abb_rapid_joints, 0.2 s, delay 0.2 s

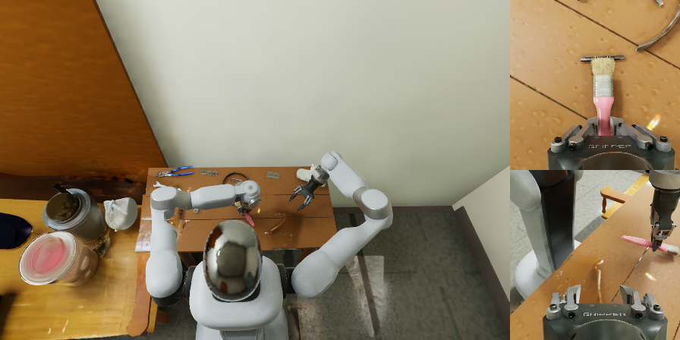R joints 32 40 -95 69 55 34 -87, 411 -264 144, -41 57 -71, 81 58 -1, 56. L joints -4 -73 63 -91 -158 -18 -84, 429 -25 30, 11 7 -99, 49 -87 0, 18. Camera -175 -31 1391, 54 -3 -84, -3 -100 2
T_ROB_R: MoveAbsJ [31.6,39.9,-95.4,68.6,54.5,33.8,-87.4], vmax, fine, tool0;
T_ROB_R: g_MoveTo 56.3;
T_ROB_L: MoveAbsJ [-4.3,-72.6,62.9,-91.0,-157.9,-18.0,-84.4], vmax, fine, tool0;
T_ROB_L: g_MoveTo 18.1;

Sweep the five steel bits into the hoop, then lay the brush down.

T_ROB_L: MoveAbsJ [-6.4,-65.9,63.9,-90.3,-157.6,3.2,-79.5], vmax, fine, tool0;
T_ROB_L: g_MoveTo 0.0;
